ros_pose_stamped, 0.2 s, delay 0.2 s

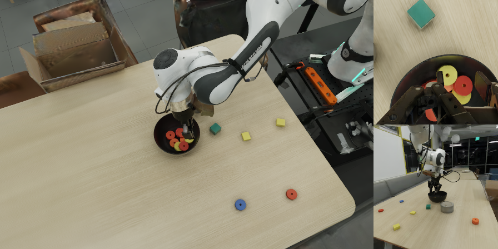R 709 106 88, -16 19 -97, 28 95 14, 44. Camera 838 505 958, -12 -44 -89, -96 29 -1
pose: {position: {x: 0.7095, y: 0.1059, z: 0.0876}, orientation: {x: -0.134, y: -0.983, z: -0.083, w: 0.093}}
gripper: {position: 0.0436}

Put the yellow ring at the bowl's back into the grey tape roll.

pose: {position: {x: 0.7131, y: 0.1030, z: 0.0814}, orientation: {x: -0.139, y: -0.983, z: -0.074, w: 0.095}}
gripper: {position: 0.0435}
